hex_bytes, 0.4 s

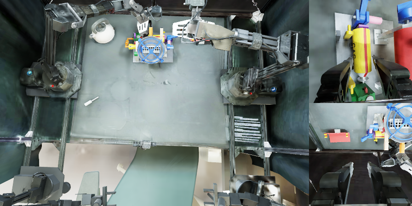R 142 726 438, -1 85 53, -100 -1 0, 28. L -8 972 547, 51 81 -29, 2 -35 -94, 39. Camera 1016, 0 98 18, 100 0 0

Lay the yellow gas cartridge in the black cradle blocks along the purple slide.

8008008008008008008E58048007F97E48097FF282
